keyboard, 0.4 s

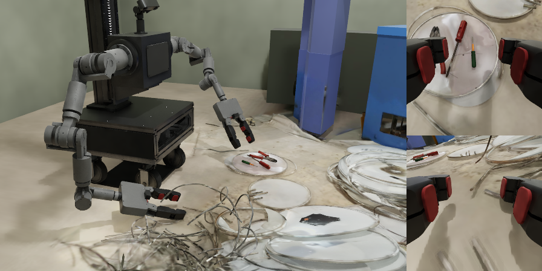R -115 913 1532, 90 33 29, 23 20 -95, 106. L 249 806 2076, 42 79 -45, -76 3 -65, 106. Camera 952, 0 34 94, 100 0 0

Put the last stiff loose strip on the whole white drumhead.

R> a9 r1 w12 q2 l1
